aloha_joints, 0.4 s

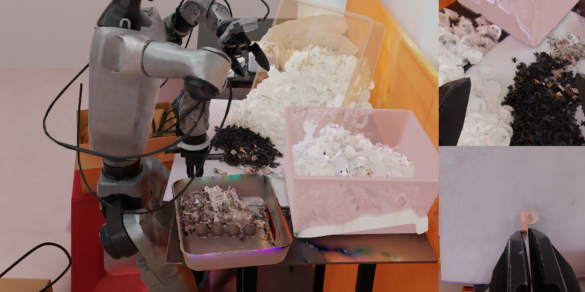R joints -92 -57 116 -48 74 49 -13, 127 -123 15, -1 9 -100, 100 8 -1, 2. L joints -17 62 21 -42 -64 72 -29, 258 119 170, 52 -67 -53, -78 -62 2, 70. Camera 189 -1215 698, -1 88 -48, 100 1 0
[-0.295, 1.089, 0.371, -0.732, -1.123, 1.252, -0.506, 0.85, -1.598, -1.002, 2.027, -0.833, 1.300, 0.854, -0.231, 0.03]

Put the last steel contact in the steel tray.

[-0.295, 1.089, 0.371, -0.732, -1.123, 1.252, -0.506, 0.86, -1.888, -1.154, 1.938, -0.916, 1.471, 0.942, 0.020, 0.00]
